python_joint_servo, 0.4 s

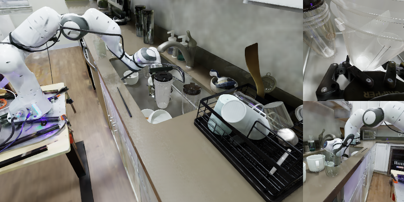R joints -3 56 -7 -75 -56 112 -52, 671 -292 -100, -18 -81 -56, -98 21 0, 80. Camera 298 -952 499, 33 71 -62, 91 -42 0
arm.servo_j([-0.052, 0.982, -0.125, -1.312, -0.973, 1.950, -0.908])
arm.gripper.move(0.080)

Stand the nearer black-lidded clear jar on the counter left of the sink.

arm.servo_j([0.007, 0.647, -0.129, -1.787, -1.086, 2.090, -0.808])
arm.gripper.move(0.040)
